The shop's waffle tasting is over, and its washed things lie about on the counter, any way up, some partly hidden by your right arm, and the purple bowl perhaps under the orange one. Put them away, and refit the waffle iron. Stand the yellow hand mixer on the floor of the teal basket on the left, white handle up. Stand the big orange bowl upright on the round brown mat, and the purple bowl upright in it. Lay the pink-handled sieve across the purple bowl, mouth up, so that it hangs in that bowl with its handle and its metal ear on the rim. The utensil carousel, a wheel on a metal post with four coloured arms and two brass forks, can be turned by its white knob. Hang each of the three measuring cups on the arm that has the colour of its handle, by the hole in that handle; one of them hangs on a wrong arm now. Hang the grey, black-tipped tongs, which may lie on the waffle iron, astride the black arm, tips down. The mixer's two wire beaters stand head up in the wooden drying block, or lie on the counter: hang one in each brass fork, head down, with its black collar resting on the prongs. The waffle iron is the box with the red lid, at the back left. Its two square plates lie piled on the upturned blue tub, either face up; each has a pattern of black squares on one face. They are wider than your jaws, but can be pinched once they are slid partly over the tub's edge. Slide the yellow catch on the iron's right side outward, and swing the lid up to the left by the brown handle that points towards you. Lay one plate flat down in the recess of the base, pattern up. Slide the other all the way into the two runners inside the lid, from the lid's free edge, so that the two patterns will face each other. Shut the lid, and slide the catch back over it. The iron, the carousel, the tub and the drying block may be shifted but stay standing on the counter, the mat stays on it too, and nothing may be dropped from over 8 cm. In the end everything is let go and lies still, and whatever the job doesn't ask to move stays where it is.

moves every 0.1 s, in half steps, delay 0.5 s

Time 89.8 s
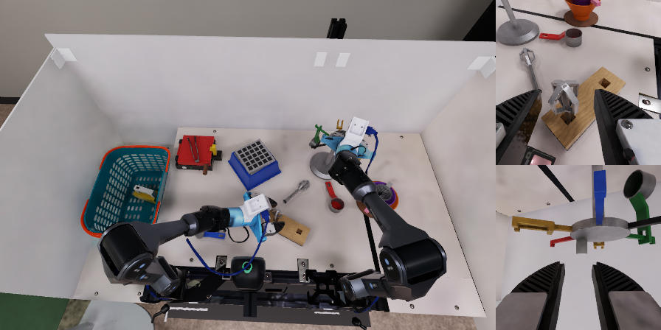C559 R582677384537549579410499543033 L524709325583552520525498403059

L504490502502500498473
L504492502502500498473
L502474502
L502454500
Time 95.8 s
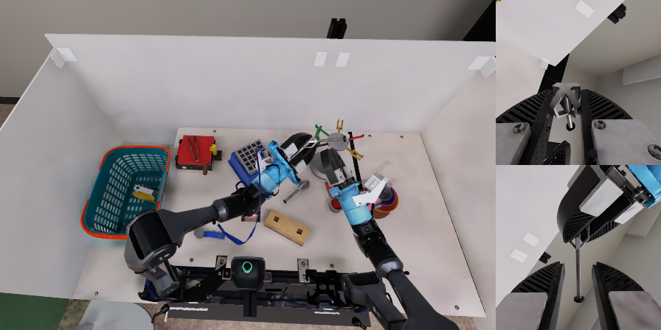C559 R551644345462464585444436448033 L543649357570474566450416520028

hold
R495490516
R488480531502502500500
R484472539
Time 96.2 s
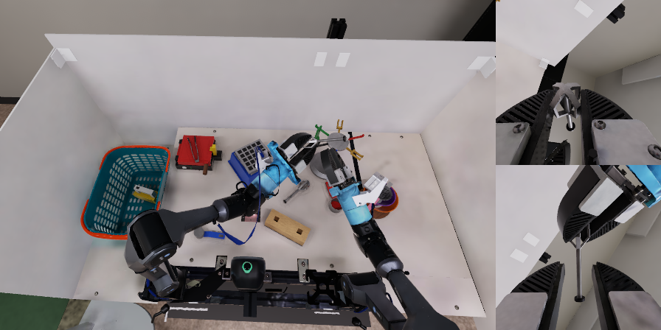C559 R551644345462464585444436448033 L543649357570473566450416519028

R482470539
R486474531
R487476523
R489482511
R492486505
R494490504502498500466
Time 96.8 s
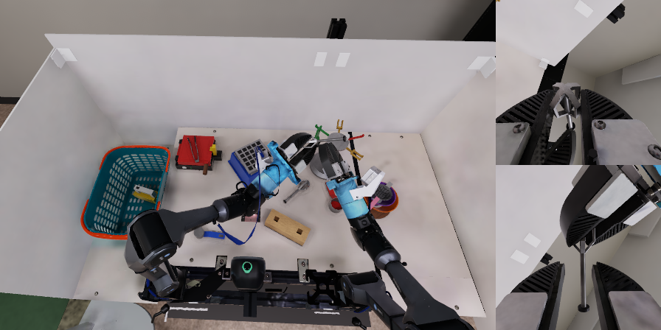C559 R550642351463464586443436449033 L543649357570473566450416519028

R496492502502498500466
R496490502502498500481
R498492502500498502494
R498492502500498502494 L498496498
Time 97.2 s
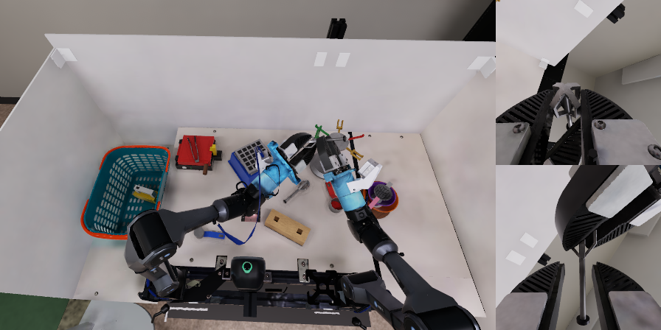C559 R549641354464464586443436448033 L543649357570473566450416519028

R500492502500498502494
R500494500
R500496500
R500496500
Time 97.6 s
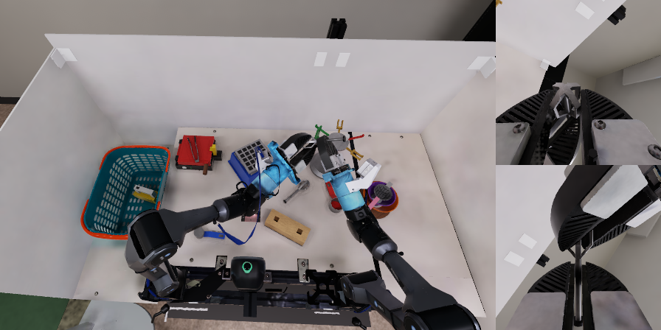C559 R548641354463464585443437448006 L543649357570474567450415519028

R500496500
R502496500
hold
hold
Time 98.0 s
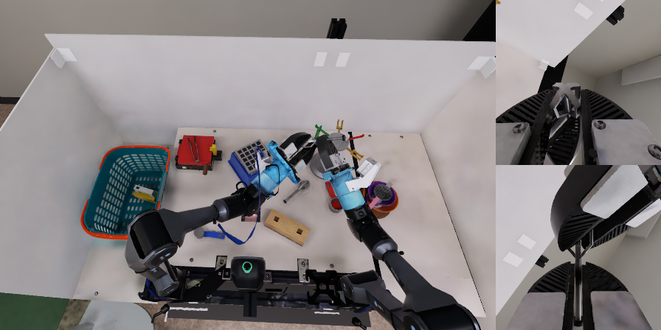C559 R548640354462464585443437448006 L542649357569473567450416519028

hold
hold
hold
hold
hold
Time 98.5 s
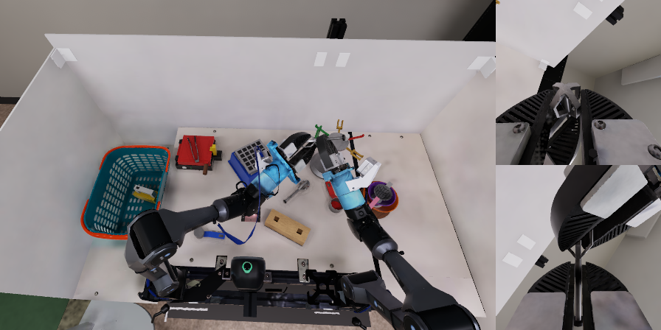C559 R548640354462464585443437447006 L542649357569473567450416518028

L502500498500500500515
L502502498500500500515
L502502498500500500512
R496502498502502494494
R494504496502502494494 L498500506
R494504496502502494494 L498500506
R494504498 L498500506
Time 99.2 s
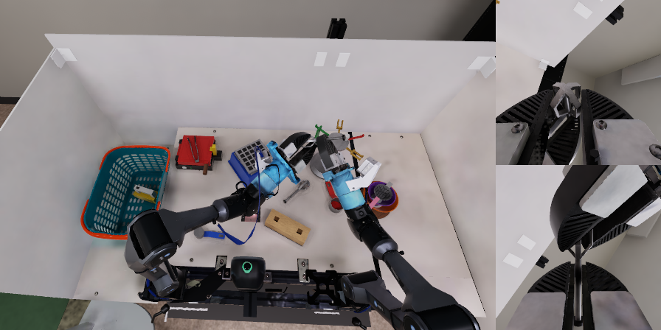C559 R548640354462464585445435448006 L542649357570473567449416519034

R496504498 L483506491
R496504498 L467512478
R498504498 L460514467
R498504498 L460512463
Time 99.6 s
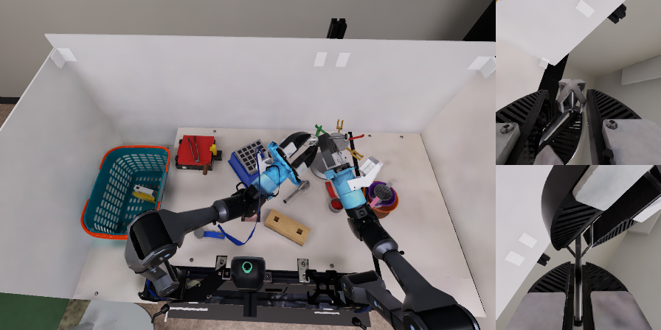C559 R549639354464463585445435448006 L543649356570473566449416520041

L476506474
L487502487
L496498496
L498498498
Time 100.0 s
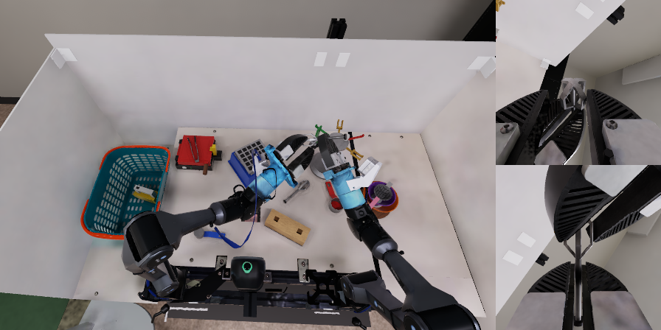C559 R548639354463463585443436448006 L540651354570474566450415519041

L498498498
hold
hold
hold
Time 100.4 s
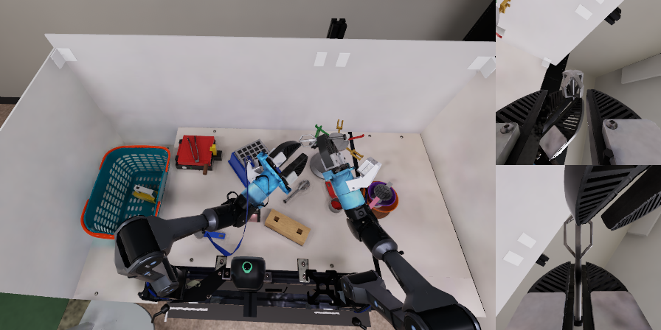C559 R548640354463463585443436448006 L536652350570473566450416519041

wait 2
L502504494505500508500
L507508490515498519500
L509514487520498527500
L513520485524498532500
R522512475500502498494 L515524483528498536500
R541524450500504496494 L517526479530500538500
R555556449493510484494 L519528477534500540500
R557580459488514471494 L519530477535500542500
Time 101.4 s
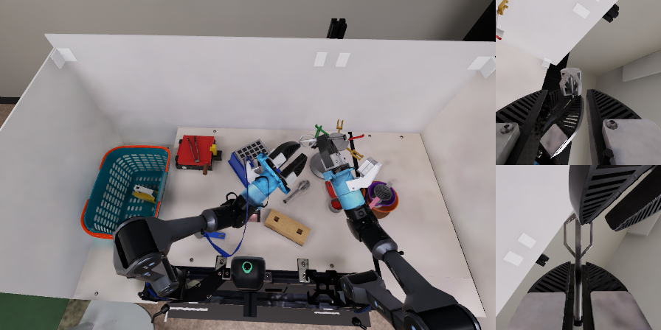C559 R548640354463463585443436448006 L535652350570473566453413514041

R555598483480520463494 L521532477537500544508
R554604499475524458494 L521534477539500545508
R559602514471526456494 L523536477541502545507
R567600520469528456494 L523538477541502545500
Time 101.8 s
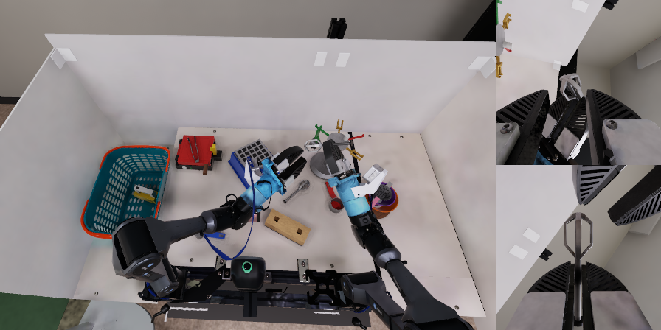C559 R553642349465464587441437450006 L537654348573476564469405500041

R571596521469526456494 L527542480541502545506
R573594521469524456494 L529548482541502547500
R579594519467524458494 L531554484541504547505
R585594517467524458494 L533556484541504545500
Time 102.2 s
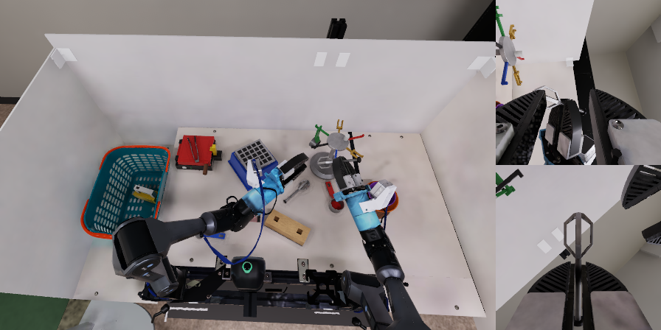C559 R564658346471481594422448466006 L539658344578480559493403477050

R593592514465524456494 L535556484541504543505
R601590514465524456494 L535556486541504543500
R600586530466520460494 L537556488542506541506
R595580544470516462494 L541554491544506541500
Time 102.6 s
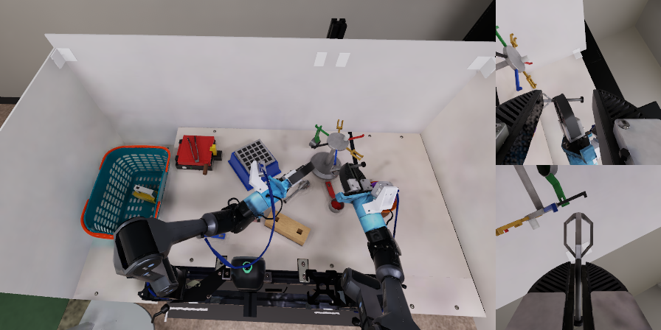C559 R573670349481498598409463482006 L541661342582484555511410457056

R568564566480510475494 L545556491546508539506
R545552583489508485494 L547560491546508539500
R519536575494506494494 L549566491546510539500
R508526561496506496494 L551566491548510537500
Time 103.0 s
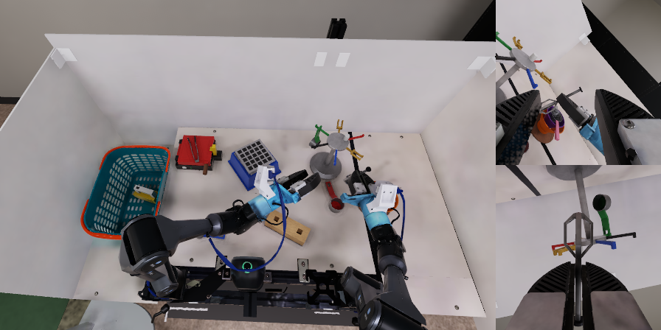C559 R586686352496521598401483499006 L545669340586491550529427438062

R504510536 L549566491548512537500
R505504518 L549566489550512535500
R505500510 L545560489546512531500
R506500506 L541558489542512529500
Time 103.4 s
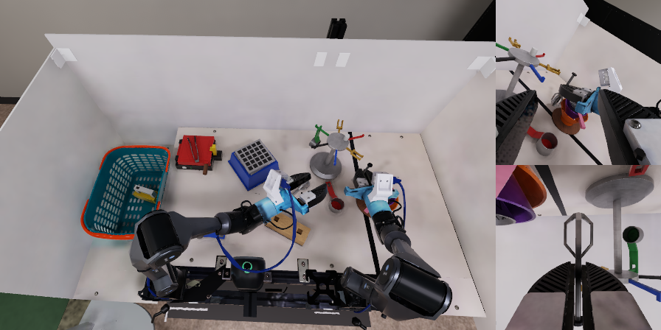C559 R596698362504533594400496505006 L551677339589498546539452422068

R508500506 L527538492527510518500
R508502506 L516520495515506509500
R504502504 L510506497506504502500
L508502499
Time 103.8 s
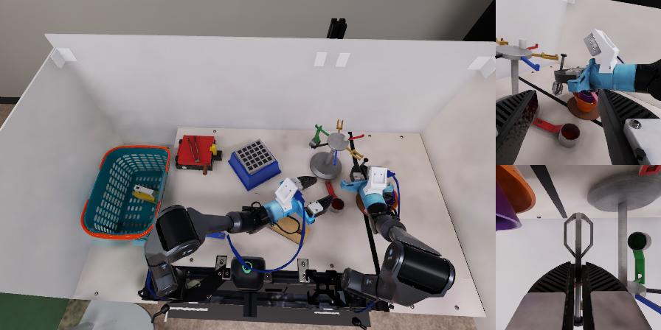C559 R595701367505533594400498506006 L558688338591506541541483410068

L508502501
L508502501
L506504500
L502504500
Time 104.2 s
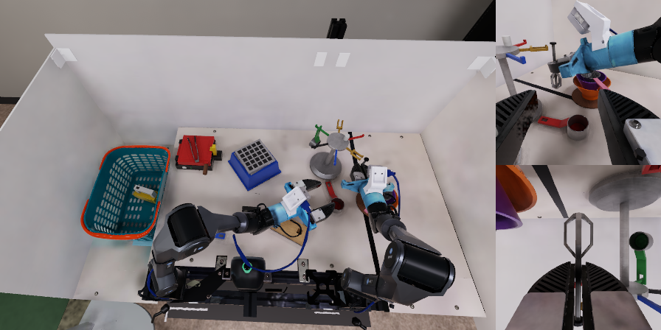C559 R596701368506534594400498507006 L561694336592510537538500407068

hold
hold
hold
R498494502502500500494
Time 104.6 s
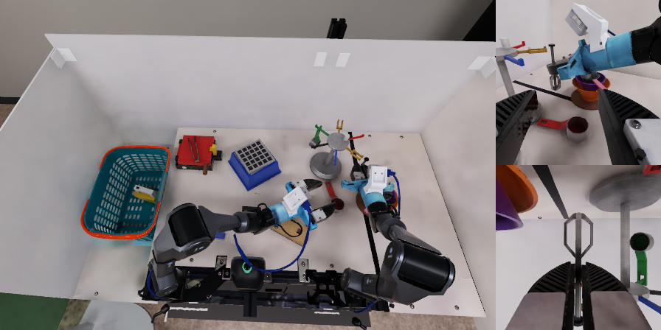C559 R596701368506534594400498507006 L562693336593509537537501407068

R496490504504498498494
R498490502
R498490502
R496492502
R496492502
R496492502
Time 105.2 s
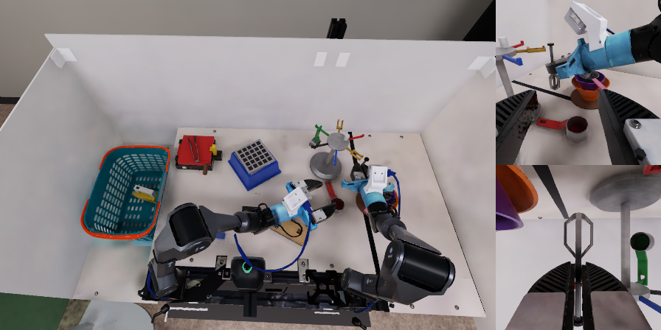C559 R596701368506534594400498507006 L562694336593509536536501407068

R498492502
R496492502
R496492502
R498494502
R498496502
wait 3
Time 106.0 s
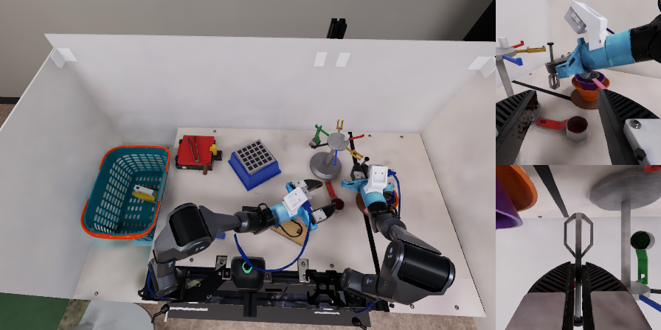C559 R596700368506533594400498507006 L562694336593509536536501407068

hold
R498498502
R496498504
R494498506
R494500508
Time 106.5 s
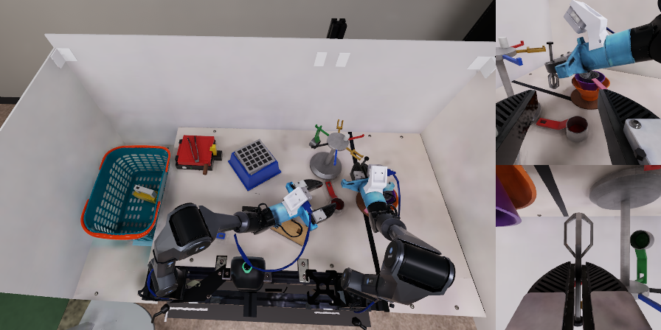C559 R596700368506533594400499506006 L562694336593509536536501407068

R496502508
R498506506
R498510506
R496512508496504502494
R491514511494504502494
R489516513494504502494
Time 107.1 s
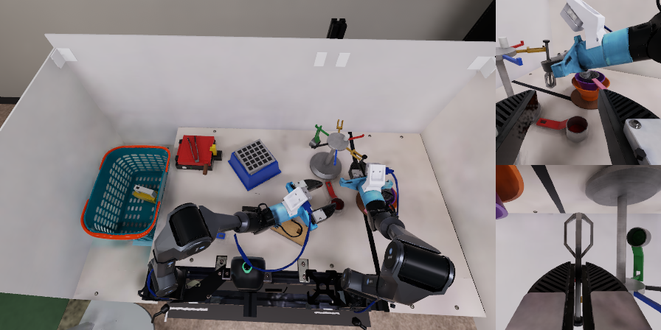C559 R594699369505531595400499505006 L562694336593509536536501407068

R496518508494504502494
R498520506494502502494
R496520508494502502494
R496520508494502502494
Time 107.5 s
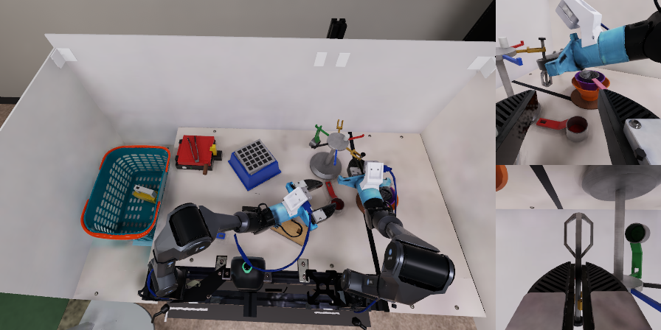C559 R592697371505530595400499505006 L562694336593509536536501407068

R498524504494502502494
R502528500494502502494
R502528500
R502522498
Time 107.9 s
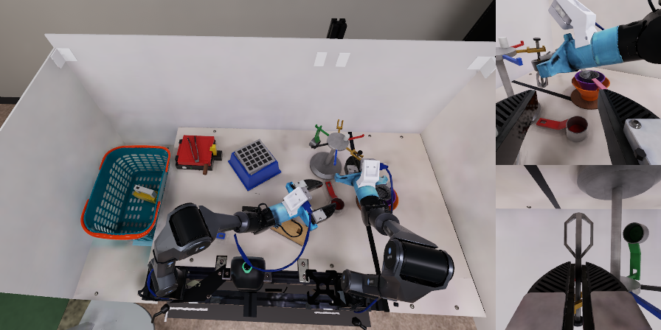C559 R590698373505530595400499506006 L562694336593509536536501407068

R502516498
R502516496
R502516496
R502516496
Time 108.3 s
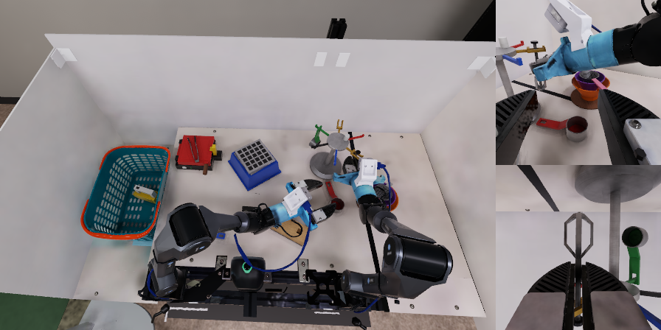C559 R590699374505531595400500506006 L562694336593509536536501407068

R502516496
R502514496
R500510496
R500508496
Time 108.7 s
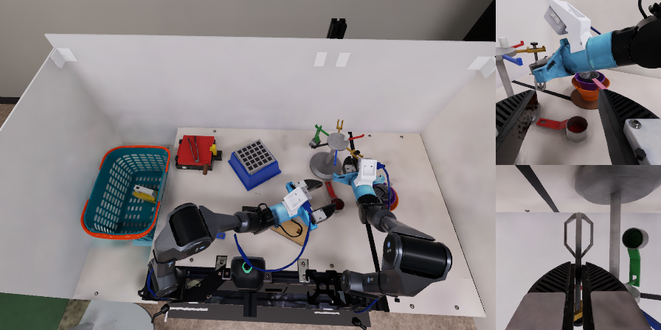C559 R590700374505531595400500506006 L562694336593509536536501407068

R500506496
hold
hold
hold
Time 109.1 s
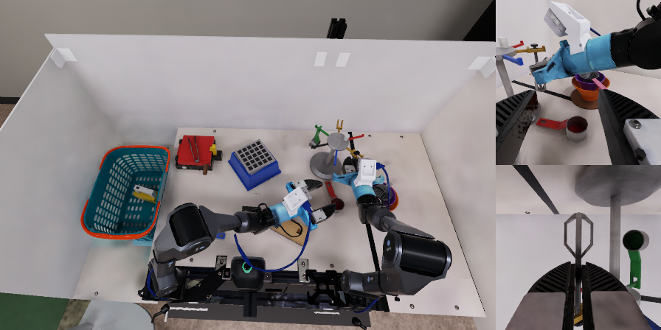C559 R590701375506532595400499506006 L562694336593509536536501407068

hold
R500498500500500500515 L481510509503496518500
R500498500500500500515 L461520518506492536500
R500500500500500500511 L435530516507492553500
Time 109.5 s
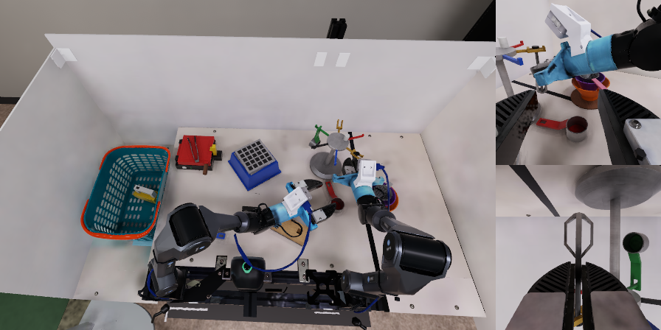C559 R590702374506532594400499506006 L562694336593509536536501407068

L417536515504492558500
R499492480 L401542508502494562500
R501488460 L394546499500496564500
R497486448 L385550487498500566493
R498490444 L379552478496502566493
R499498460 L372556470494504564492
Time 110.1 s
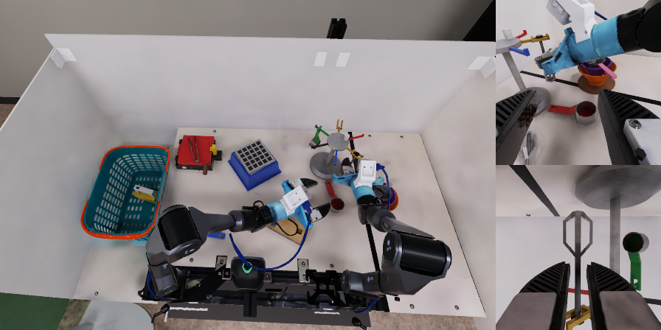C559 R590702374506532594400499506020 L556696337589525539537511408068

R499504478 L368558466492508564495
R501508490 L366560460488510563494
R502508494 L369560454484510561500
R502508494 L371558452482510559494
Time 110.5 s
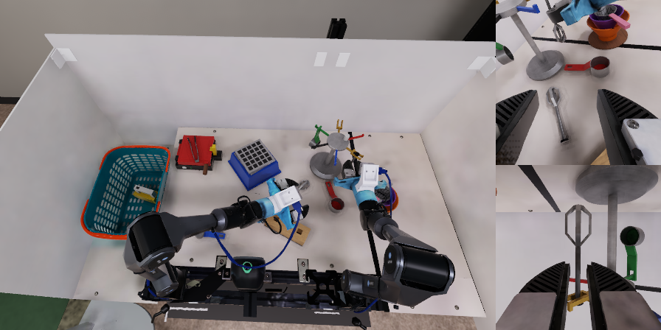C559 R589698369506530595400499506020 L540701337575553540532524408064

R502508494 L371554450480512559500
R502506496 L375550452480512557495
R500504498 L379546452481512555500
L381542452479512553500
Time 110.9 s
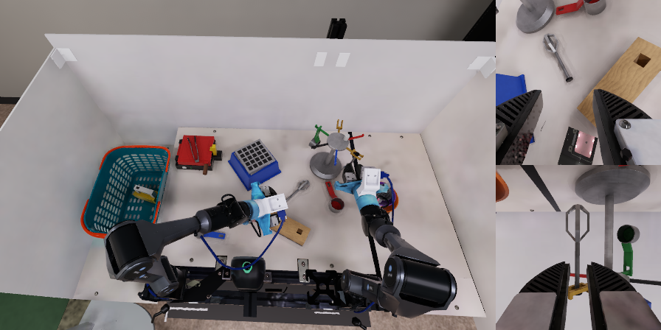C559 R589697365506530595400499506020 L520709332553577535518530406056

L381536454477514553500
L379528452475514555500
L377520448475514555500
L385512449475512549500
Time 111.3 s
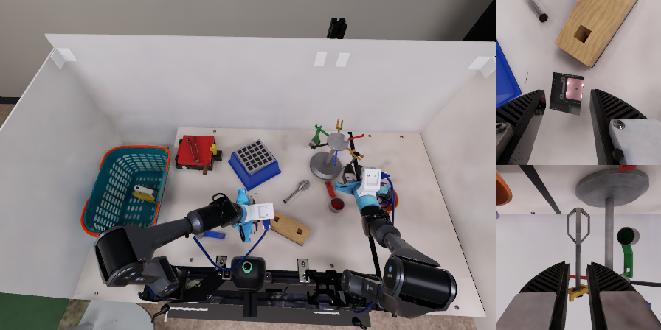C559 R589698365506532595400499506020 L501716325529593524503524403049

L393506451475510545500
L426504465482506531500
L455500477489504519500
L475502486493502510500
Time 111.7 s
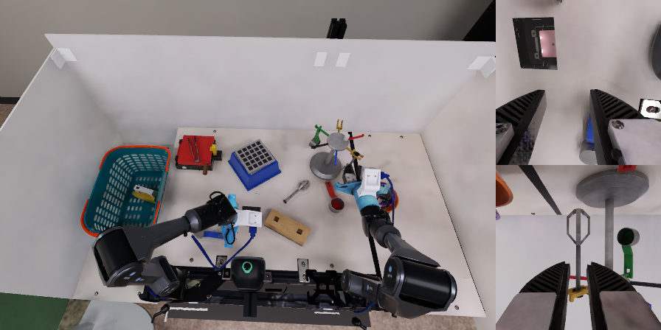C559 R589698365506532595400499506020 L484721319504599511491512401048

L481502489496500508500
L483502489496500508500
L483502489496500508500
L485502491496500506500
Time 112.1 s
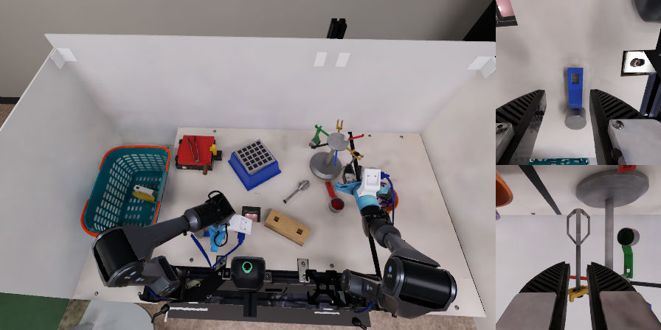C559 R589698365506532595400499506020 L472722314486599502485500401048

L490502493
L494500496
hold
hold
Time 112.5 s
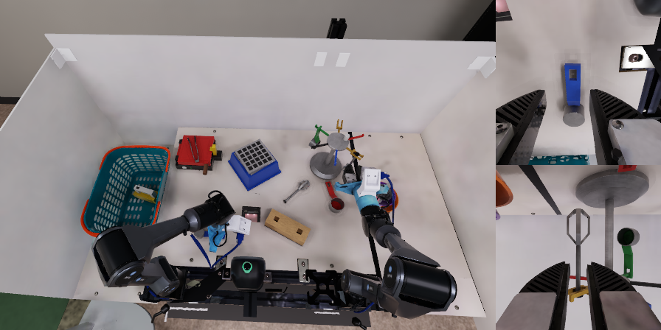C559 R589698365506532595400499506020 L471722314484599501485499401048

hold
hold
L498518502
L494538504
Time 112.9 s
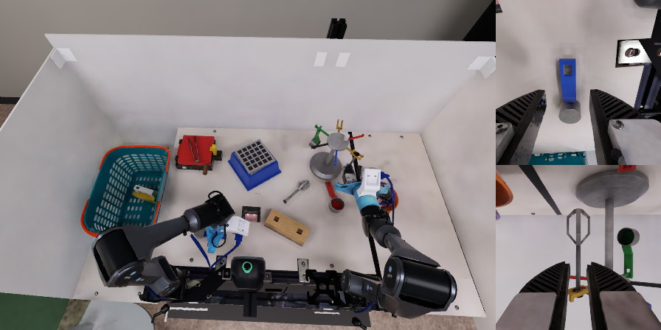C559 R589698365506532595400499506020 L469722313482598500485497401048

L494548506
L498548508
L501538508
L501530508
L504518506
L504510506
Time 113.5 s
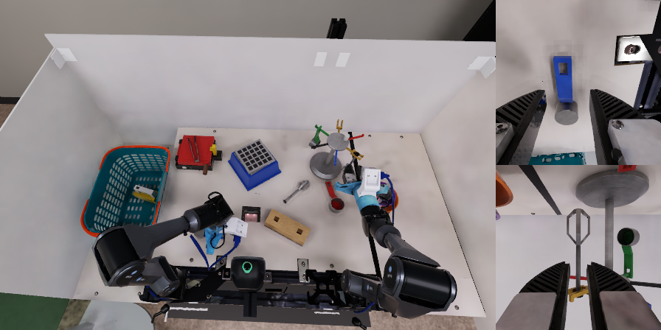C559 R589698365506532595400499506020 L468725312481598498485496401048

L506506504502500500460
L504504504502500500460
L504504504502500500467
L504504504502500498481
